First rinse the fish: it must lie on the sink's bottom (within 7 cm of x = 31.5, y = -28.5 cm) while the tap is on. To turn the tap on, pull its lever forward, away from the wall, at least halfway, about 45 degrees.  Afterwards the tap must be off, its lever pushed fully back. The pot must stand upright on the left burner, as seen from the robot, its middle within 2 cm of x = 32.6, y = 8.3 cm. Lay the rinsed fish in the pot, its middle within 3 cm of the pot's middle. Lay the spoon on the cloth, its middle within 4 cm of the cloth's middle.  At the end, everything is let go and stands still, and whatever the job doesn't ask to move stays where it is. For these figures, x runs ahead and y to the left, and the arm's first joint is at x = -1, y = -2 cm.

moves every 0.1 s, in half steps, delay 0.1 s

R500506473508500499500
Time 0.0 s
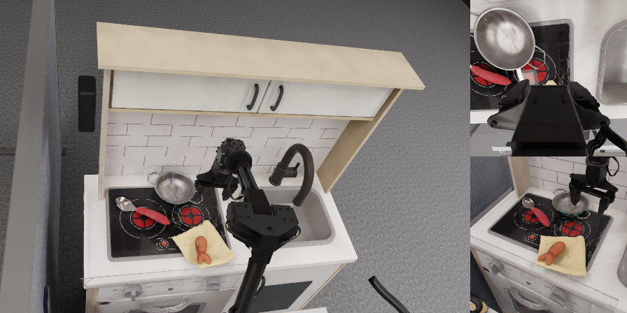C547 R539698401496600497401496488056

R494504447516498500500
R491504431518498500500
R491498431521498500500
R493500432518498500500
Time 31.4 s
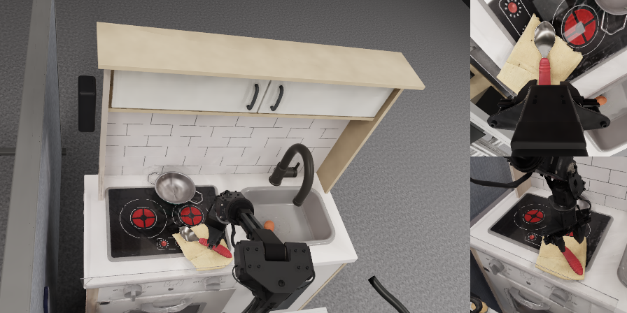C547 R543704379506599512462513409034

R442500539507512495500
R436504540505510494500
R436504540504510495500
R436504540504510495500
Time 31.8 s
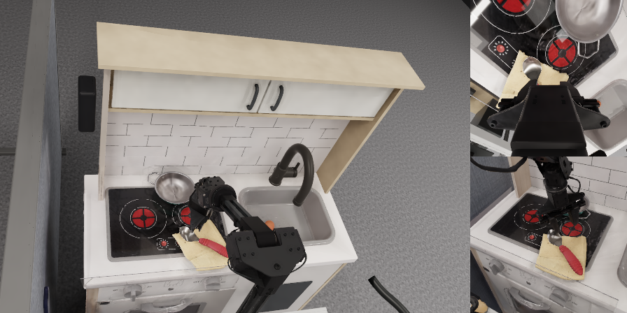C547 R532703388509598516451519415034

R437506541504512493500
R441506536504510493500
R459508522503504497500
R469506518501504496500
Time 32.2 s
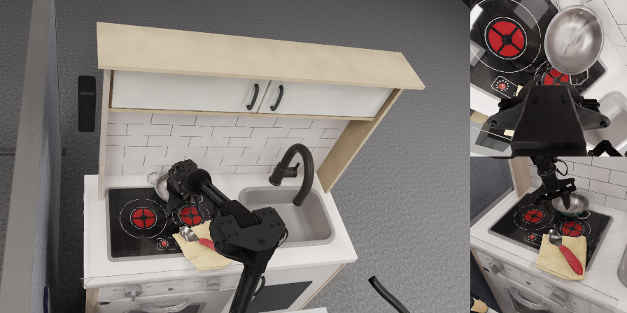C547 R521704395513598518445522419034

R472504520502508494500
R472504520504506495500
R474506514503504497500
R481504513
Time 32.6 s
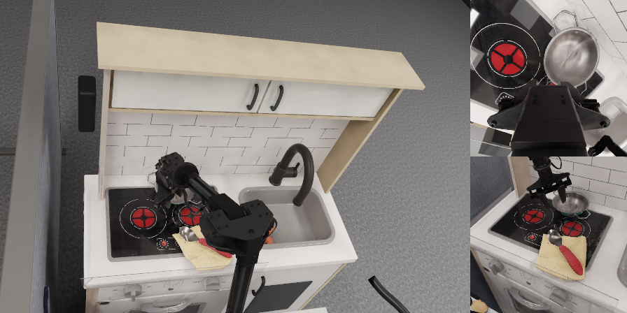C547 R516704399515597519441524423034

R485502511501502496500
R486502509501504496500
R488502508
R486502509501502498500
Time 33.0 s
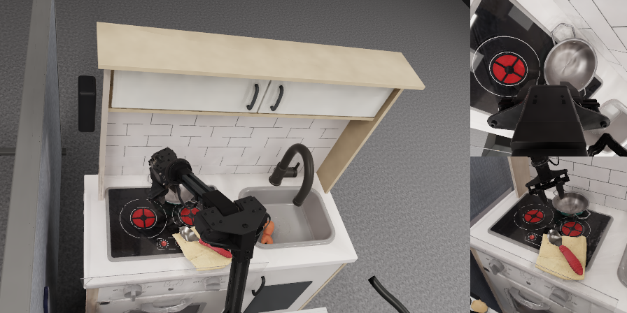C547 R513704401517597519440525424034

R489504509501504498500
R492502506
R497502500
R500502500
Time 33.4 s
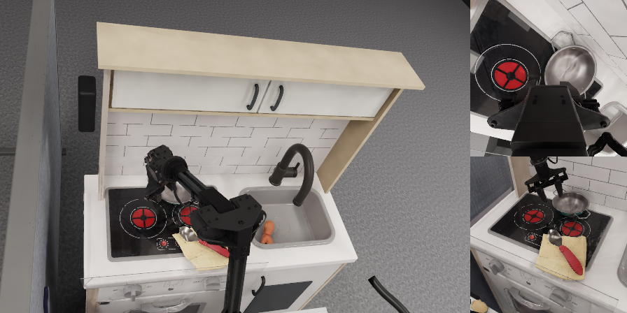C547 R512704402517597519438525425034

hold
hold
hold
hold
hold
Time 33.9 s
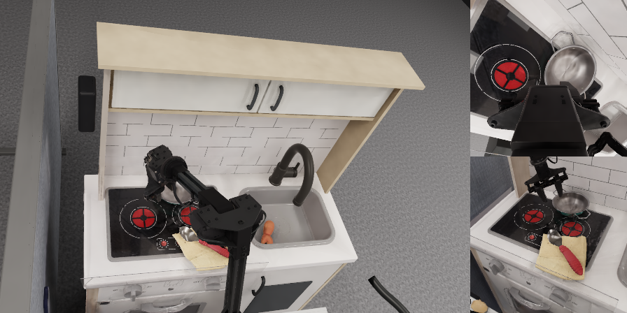C547 R512704402517597519438526426034

hold
hold
R502520507
R502542513
R505550512
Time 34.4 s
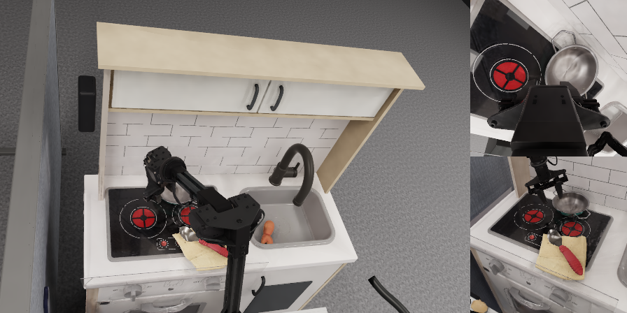C547 R512708402518597519439526425034

R505544512
R503526508
R502512504500500500466
R502502504503500500466
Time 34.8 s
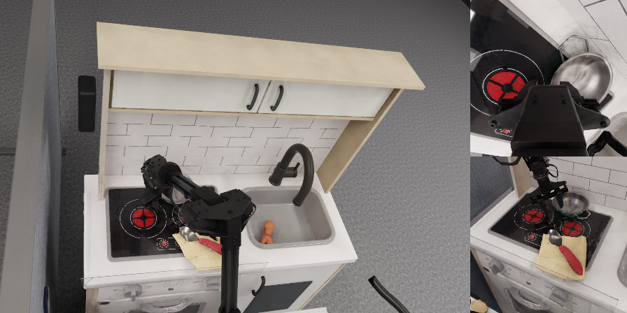C547 R511714403519597518440525424020

R500498506504500501480
R500500503502500501494
R500502503500500503495
R500500503500500503495
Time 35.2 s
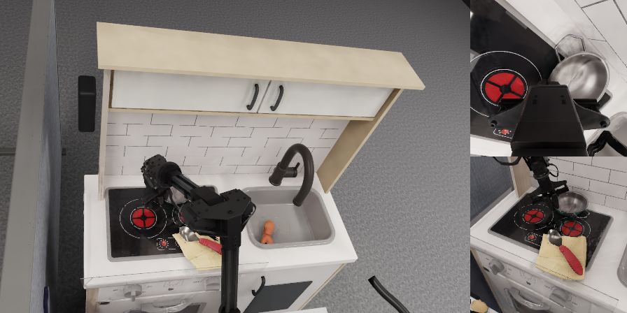C547 R512713404519596519440527425006

R500472500
R501446498
R500458500
R498472506
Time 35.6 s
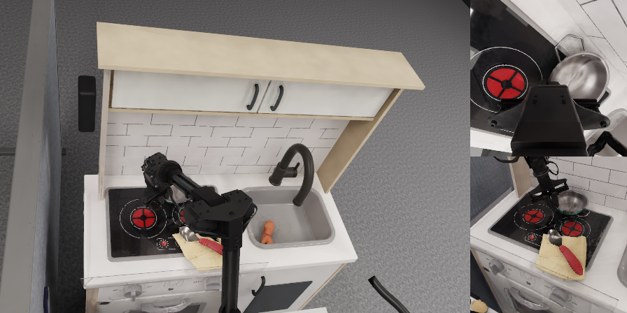C547 R512709404519596519440527425006

R500488503
R500492500
R500492500
R500492500
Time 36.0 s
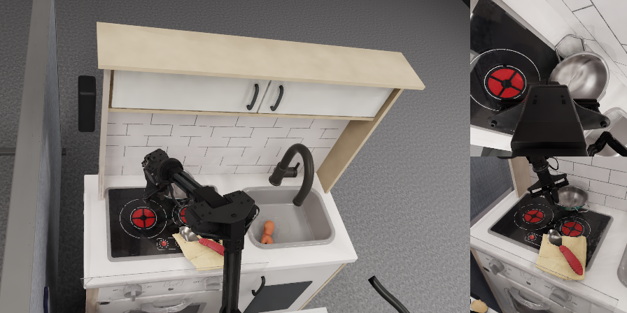C547 R511709404519596519440527425006

R500494503
R502494501
hold
hold
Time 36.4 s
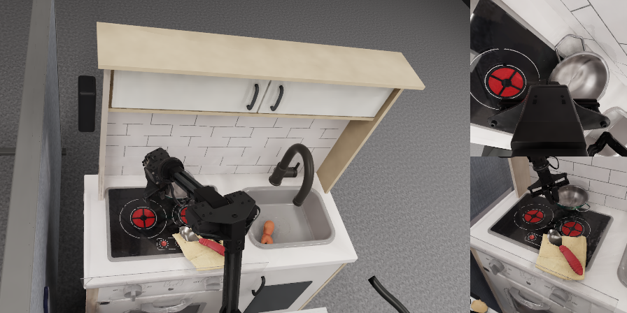C547 R512708404518596519440526425006

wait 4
R487500481
R474500463
R463500446
R455504433
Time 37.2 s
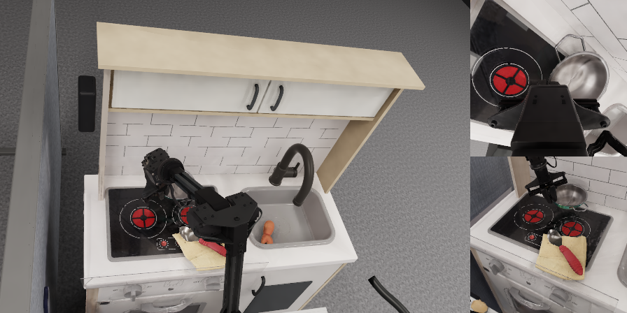C547 R509707399518597519437526427006

R457502440
R458502442
R459504437
R467504450
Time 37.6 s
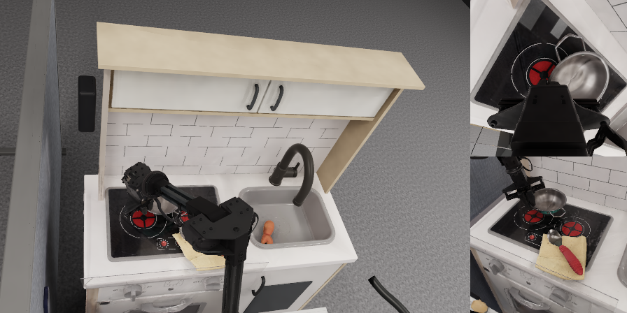C547 R501707388517597518437525427006

R475516462503494497495
R481528467
R489536477
R493540486
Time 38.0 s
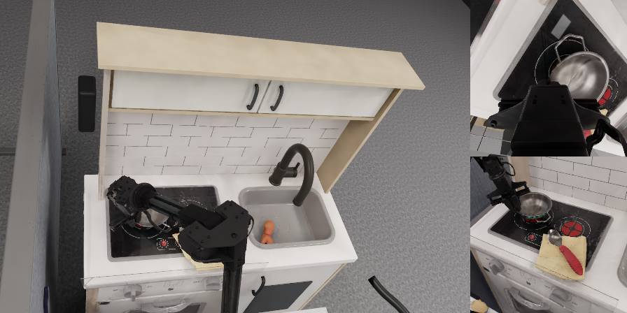C547 R496709382517596520437526427006

R500530494498498496520
R502518494498498496520
R501510496500498497514
R501508496
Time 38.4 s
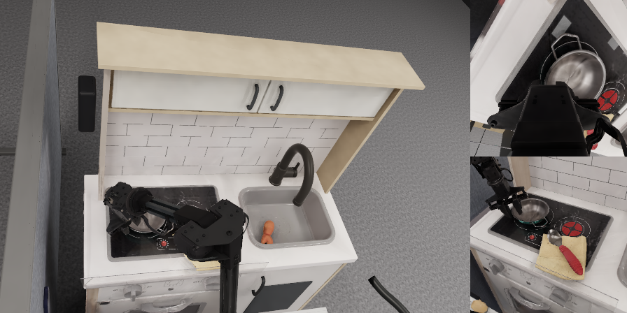C547 R496712382517596520438526426024

R501510496
R501510496
R501506496
R497488495
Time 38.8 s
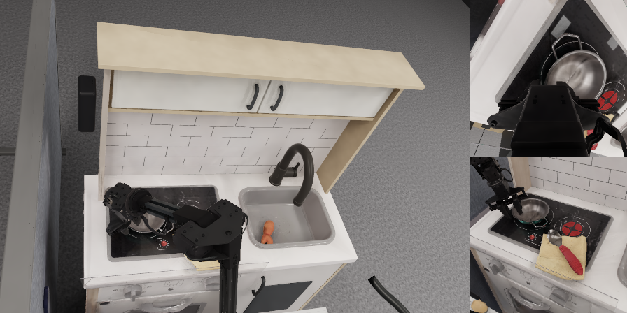C547 R496712382518596520438527426024

R495472493
R492450493
R495434493
R493452499
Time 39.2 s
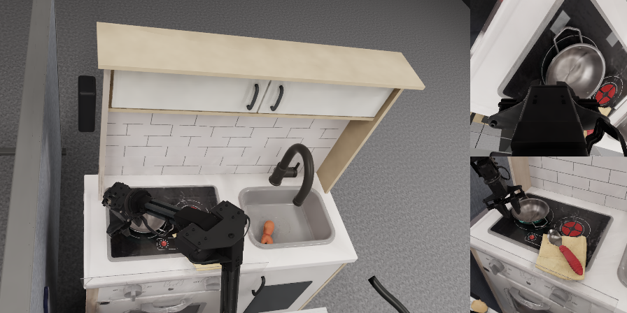C547 R497707380521596519439528426024

R493478499
R496494499
R496496499
R496494499
R497496497
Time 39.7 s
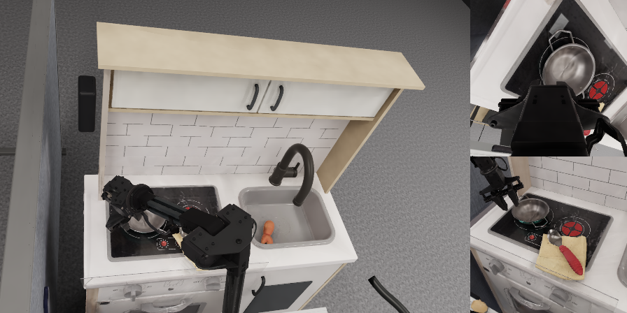C547 R496704380520596520439528426024

R498496499
hold
R526498507502508504523
R553500512505516507523
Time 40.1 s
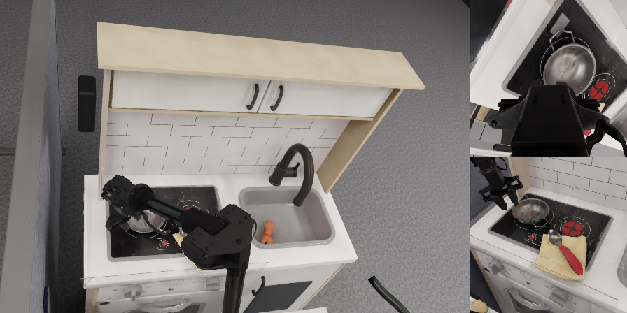C547 R496704380519596520439528426029

R570502514506520508512
R582504519506524508500
R582502519506524508500
R555502514503516505500
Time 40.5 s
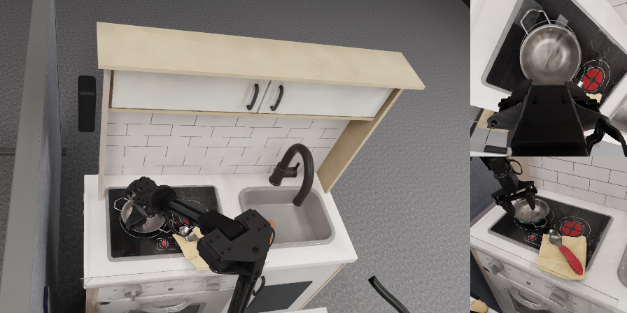C547 R510704382516596521428526435046

R555500514503516505500
R568504514506518508500
R580504518506524508500
R557502511503518505500
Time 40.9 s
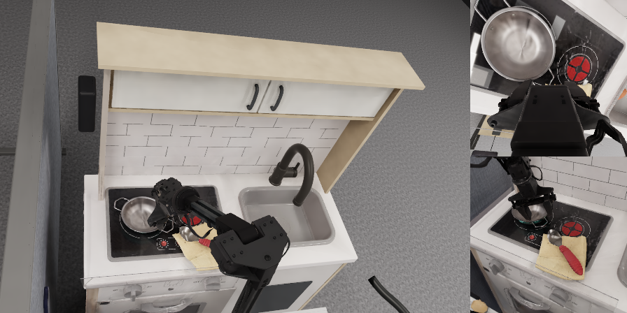C547 R521704385514596523420524445046

R557504511503516505500
R569504513505518507500
R580504515506524508500
R559504512506518505500
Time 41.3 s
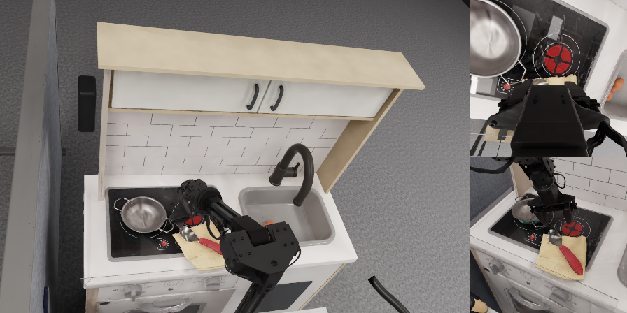C547 R532704388512596524414522454046

R559504509505518504500
R569506510505520507500
R579506513506524508500
R560504508503518505500
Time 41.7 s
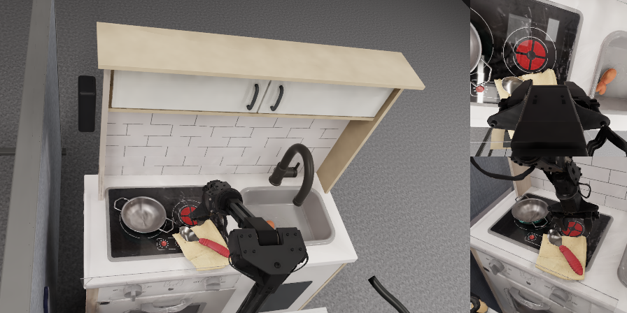C547 R544704391510596526408519465046

R558504506503518505500
R569506510505520507500
R582508513505524507500
R560506508503518505500
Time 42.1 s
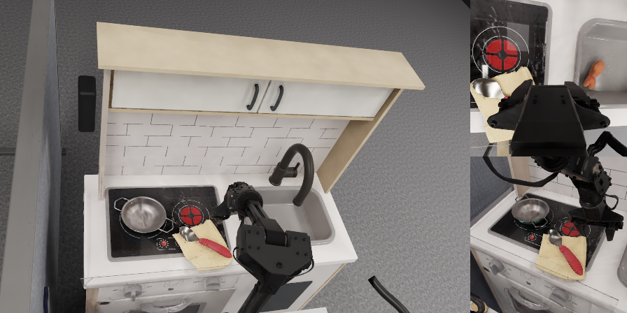C547 R555704392509596528404516476046

R560508510503518505500
R570506514505522507500
R582506516506524508500
R559506509505518504500
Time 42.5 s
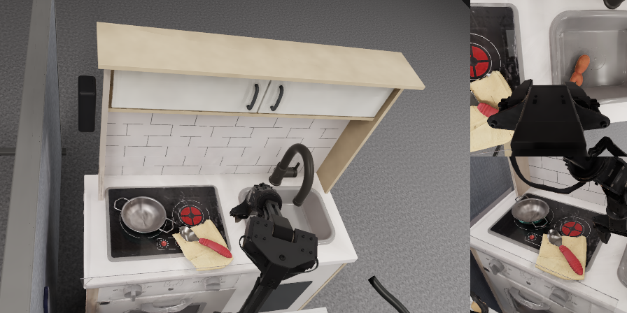C547 R566705395507595530401511487046

R557520508505520504500
R562534514506524508500
R566538513505526510500
R548528503502518504500
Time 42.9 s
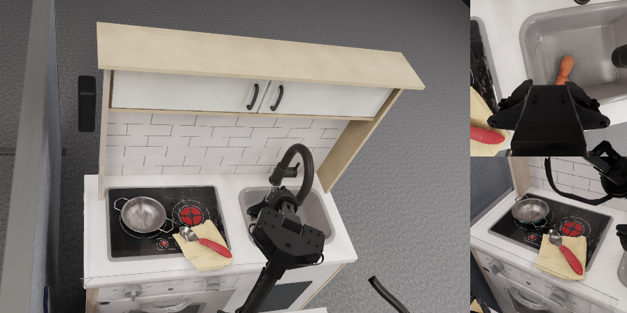C547 R577709398506594533400506501046

R531532501500514503500
R520538504502512504500
R519540503502510504500
R517534502502510501500
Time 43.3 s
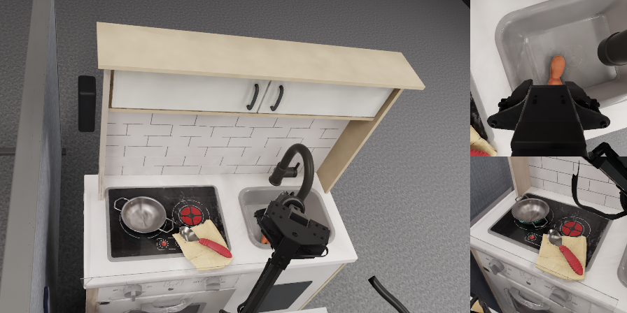C547 R580715399506594534400503509046

R514526502502508501500
R511522502502506501500
R511520499502506501500
R511520499502508501500
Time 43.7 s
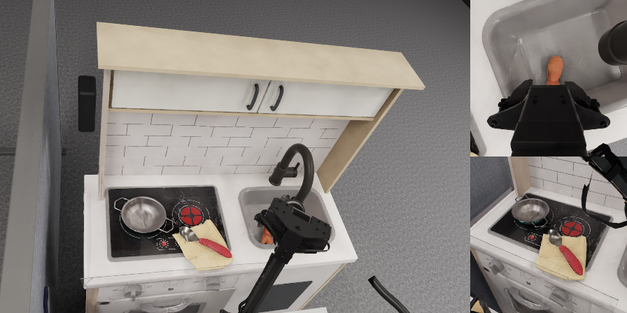C547 R582718400506594535401502512046

R511520499500506503500
R513520501499506502500
R511514499
R507508498
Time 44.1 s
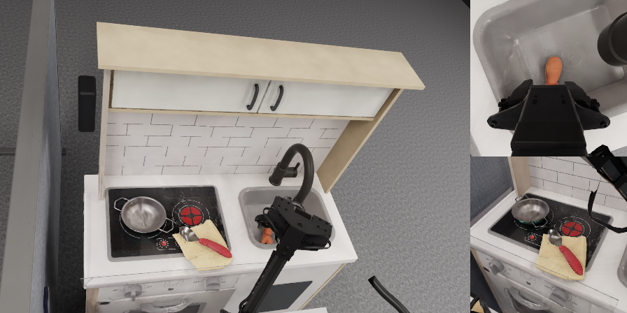C547 R583721400505594535401500514046

R505506497
R507504498
R507504498
R507504498
R504504498
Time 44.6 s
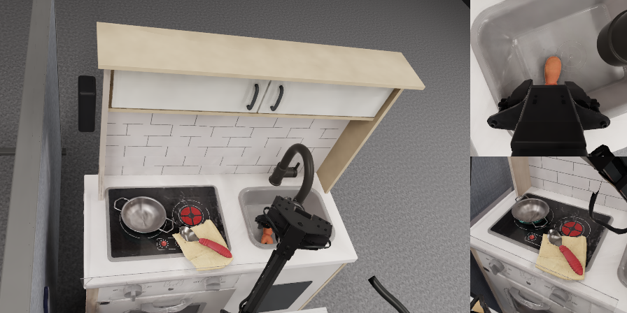C547 R583721400506594535401500515046

R503502497
R501502498
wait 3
R502524513510498498500
R506546527518498497500
